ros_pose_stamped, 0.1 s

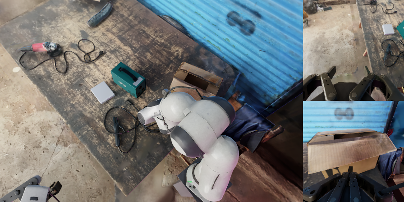R 420 -484 147, 3 -91 -41, -100 -4 2, 1. L 348 330 401, 48 0 -88, 0 -100 0, 85. Camera 86 7 1222, 35 -27 -90, -60 -80 0
right_pose: {position: {x: 0.4198, y: -0.4840, z: 0.1471}, orientation: {x: 0.610, y: -0.579, z: 0.386, w: 0.380}}
right_gripper: {position: 0.0006}
left_pose: {position: {x: 0.3478, y: 0.3305, z: 0.4011}, orientation: {x: -0.969, y: -0.001, z: -0.245, w: 0.002}}
left_gripper: {position: 0.0849}

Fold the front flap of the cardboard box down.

right_pose: {position: {x: 0.4283, y: -0.4897, z: 0.1421}, orientation: {x: 0.616, y: -0.572, z: 0.398, w: 0.368}}
right_gripper: {position: 0.0012}
left_pose: {position: {x: 0.3479, y: 0.3303, z: 0.4011}, orientation: {x: -0.969, y: 0.000, z: -0.245, w: 0.002}}
left_gripper: {position: 0.0847}
